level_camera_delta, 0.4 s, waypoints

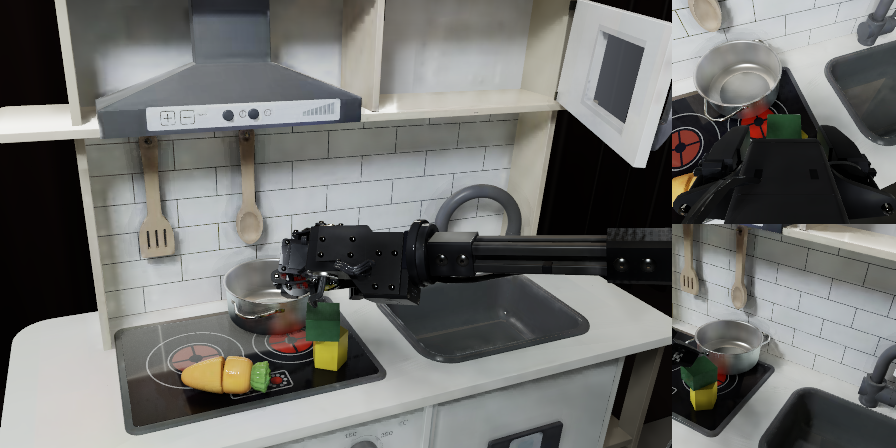R -3 298 549, -1 61 79, 100 0 2, 51. Camera 410, 1 38 92, 100 -3 0

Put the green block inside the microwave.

R501541525500500500501
